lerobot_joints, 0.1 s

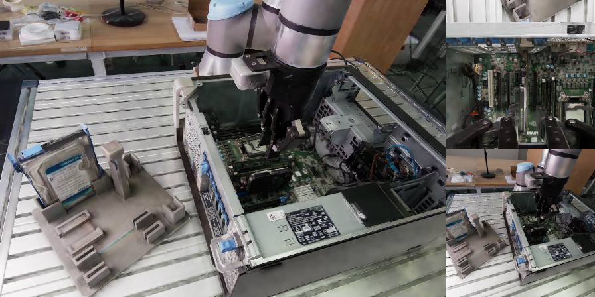R joints 63 -91 117 -117 -90 -116, 457 -78 171, 0 0 -100, -100 0 0, 28. Camera 751 -300 512, -64 29 -71, 31 94 11
{"j1.pos": 63.4, "j2.pos": -90.8, "j3.pos": 117.5, "j4.pos": -117.1, "j5.pos": -89.8, "j6.pos": -115.7, "grip.pos": 32}

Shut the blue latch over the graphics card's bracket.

{"j1.pos": 55.0, "j2.pos": -90.7, "j3.pos": 108.8, "j4.pos": -104.0, "j5.pos": -83.8, "j6.pos": -124.3, "grip.pos": 21}
